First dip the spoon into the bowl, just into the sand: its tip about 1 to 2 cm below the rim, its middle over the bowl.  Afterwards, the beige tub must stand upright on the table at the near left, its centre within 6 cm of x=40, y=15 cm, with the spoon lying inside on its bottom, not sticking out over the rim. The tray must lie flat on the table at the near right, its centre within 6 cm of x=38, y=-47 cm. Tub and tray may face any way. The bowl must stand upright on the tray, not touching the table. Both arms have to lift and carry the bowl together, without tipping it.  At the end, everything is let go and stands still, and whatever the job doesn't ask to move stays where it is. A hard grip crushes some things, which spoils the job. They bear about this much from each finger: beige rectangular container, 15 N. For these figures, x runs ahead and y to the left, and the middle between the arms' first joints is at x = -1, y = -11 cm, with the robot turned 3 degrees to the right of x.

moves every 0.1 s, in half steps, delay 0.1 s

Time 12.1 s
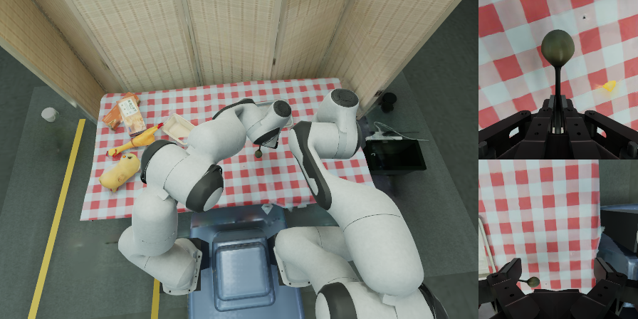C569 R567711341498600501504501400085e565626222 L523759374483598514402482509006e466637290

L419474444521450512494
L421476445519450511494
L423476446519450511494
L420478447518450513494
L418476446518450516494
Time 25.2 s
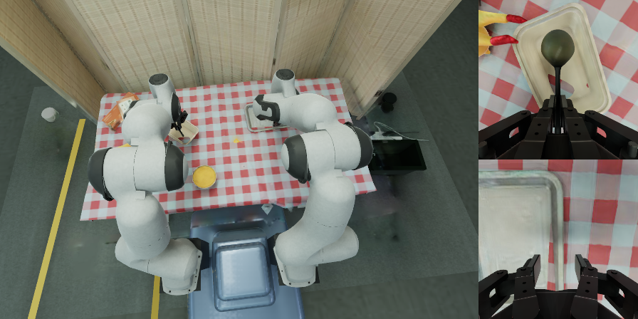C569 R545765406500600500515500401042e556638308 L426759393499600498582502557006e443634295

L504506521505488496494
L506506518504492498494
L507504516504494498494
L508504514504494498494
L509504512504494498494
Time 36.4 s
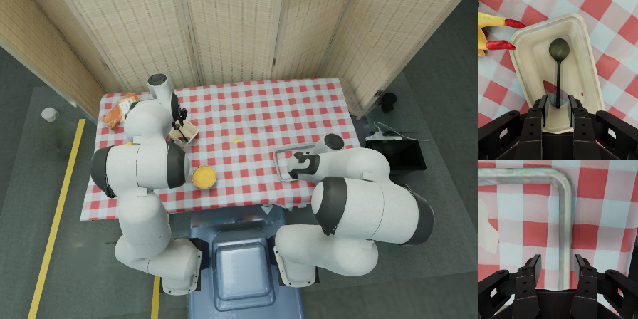C569 R582770341499600502518502402040e566620268 L426760396500600500579500561024e444635296

R502466478495504497500
R502466478495504497500
R502468478495504497500
R504470479497506498500
R504476479497506498500
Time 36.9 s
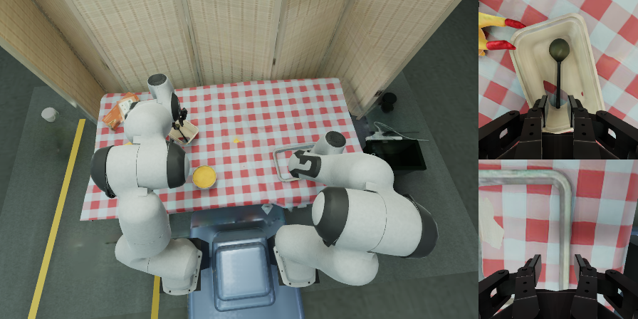C569 R582766341499600502518502402040e566620263 L426760396500600500579500561024e444635296

R504482479497504498500
R505486477495504497500
R505488477495504497500
R505488477495504497500
R506488483
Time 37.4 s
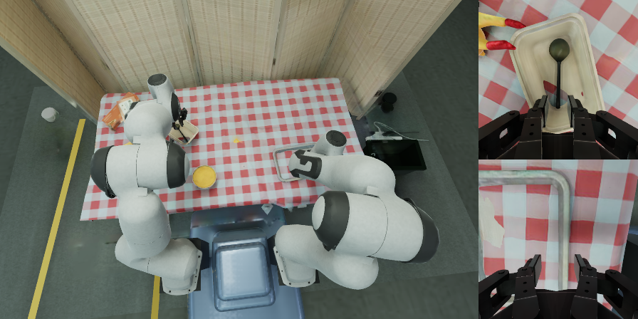C569 R582764339499600500517500401040e566619260 L426760396500600500579500561024e444635296

R506490487
R502494492
hold
hold
R498504503
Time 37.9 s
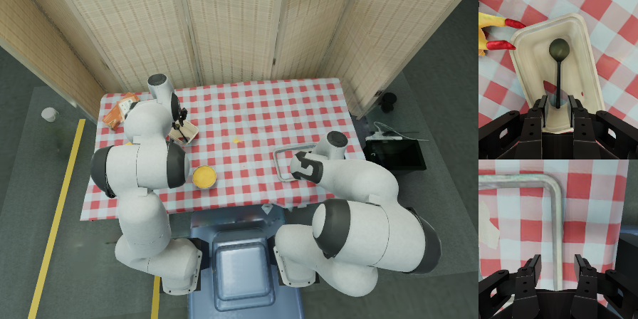C569 R582763337500600500516500401040e565619257 L426760396500600500579500561024e444635296

R498504503
R500504504
R500504504
R501504503
R501504503
R501504503
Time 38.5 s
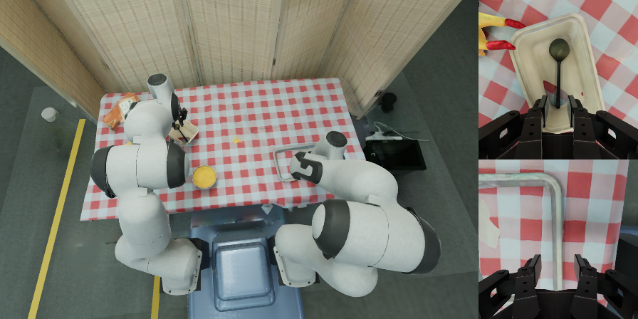C569 R582763337500600500516500401040e565619257 L426760396500600500579500561024e443635296

R501504503
R481500512502492501500 L506500483502508497500
R459498522504484505500 L510500464502514492500
R434492532508476507500 L516500439503524488500
R414490541510468511500 L520496421505528484500
R414490541510468511500 L521492419505528484500
R410490541512466512500 L522488413506530483506
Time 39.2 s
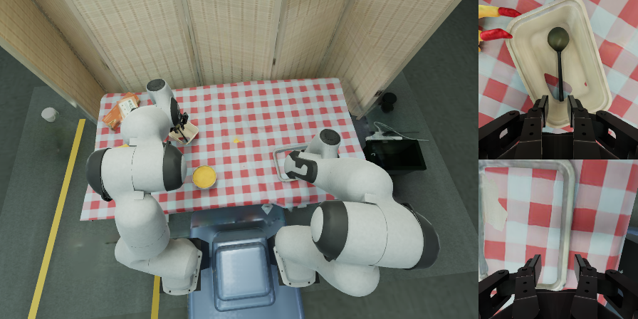C569 R572762341498600501528502404040e565619258 L428762389504600500585496552024e442632292

R407492542512464512500 L524488410504532481506
R405494541512462512500 L526490408505534480500
R402496539512462512500 L527490406507534481500
R399498535512462512500 L527490406507534481500
R399498532512462512500 L527490406507534481500
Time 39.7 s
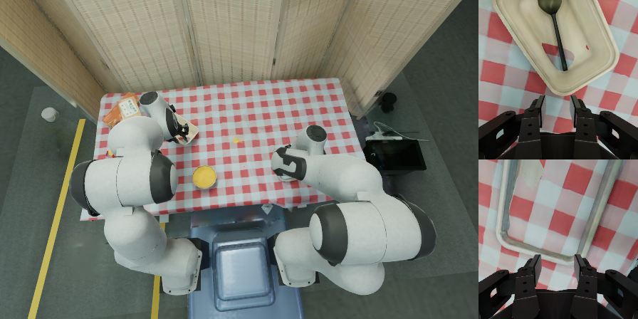C569 R556761346491599505547508412040e564619259 L432762375514599500593487535030e439627283

R397500527512462512500 L526490408507534481505
R397502524512462512500 L524490410509534482505
R396502521513462510500 L526490411509534482500
R426504518511472509500 L520490433507524485500
R426504514511472509500 L522490434507524485500
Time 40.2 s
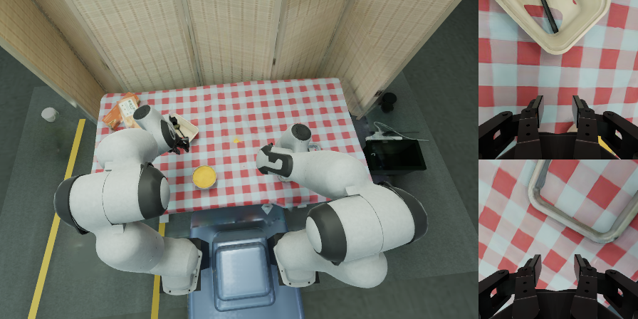C569 R537760349484599507564515424040e562619263 L435762360523597499596477516035e437624274

R422502509511470509500 L522490429507526485500
R410502506513468510500 L525492420506530483500
R426500506510474506500 L522492434504524486500
R422502502510474506500 L522490436505524484500
R418502500512472507500 L524488437505524484500
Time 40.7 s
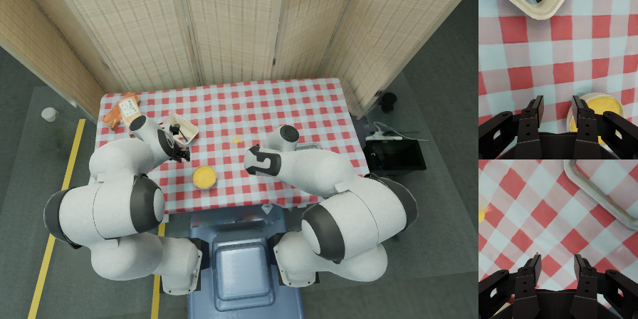C569 R524760348479597507574521436040e559620265 L437762350528596497596472502035e435622267

R409502496514468508500 L526488434503526483500
R427502498510474506500 L523488444502520485500
R425502492510474506500 L520488451504516486505
R423502488512472507500 L517488457504514486505
R413502485514468508500 L516488458503514488500
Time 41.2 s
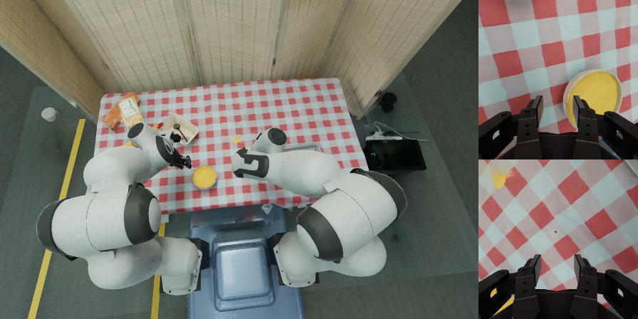C569 R508760345473596507583527451040e556620267 L440762341533594495594467490040e435620262

R430502488510474506500 L515490464503512488500
R430502484510474506500 L513488475502508489500
R428502480512474507500 L510490483501504491500
R420502475512470507500 L510490487501504491500
R434502481511476505500 L509490489501504491500
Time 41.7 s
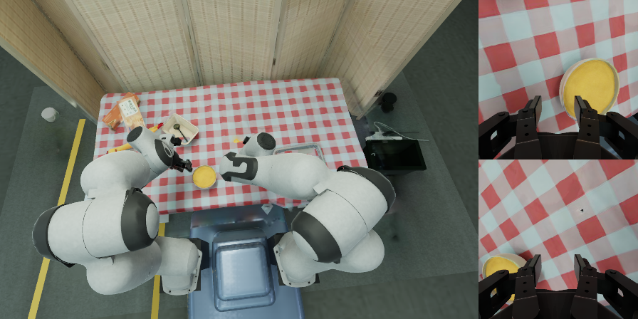C569 R494760339468595505589532466040e552621268 L441762339534594495593466487040e434620260

R439502482511478505500 L509490489501504491500
R447502484511480505500 L505492491501502494500
R451502484511482505500 L504494493
R454500486510484503500 L503496495
R462500489510486503500
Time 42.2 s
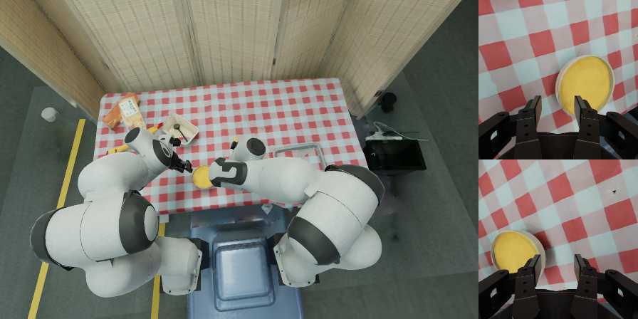C569 R485760335466594505591535476040e550621268 L441760338537593495592463486040e434620258

R469500493508488502500
R474500496508490502500
R478502498508490502500
R478502498508492502500
R478502498508492502500
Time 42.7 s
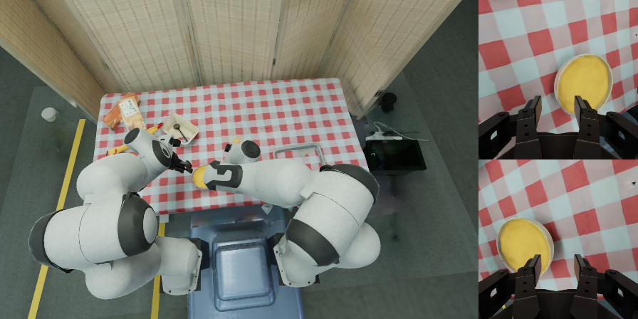C569 R481760332464593504592536482040e548621268 L442760337537593495592463486040e434620257

R479502499508492502500
R483500501508494502500
R489500503508496502500 L498502503
R494500506506496501500 L498502503
R496500507506498501500 L498502503
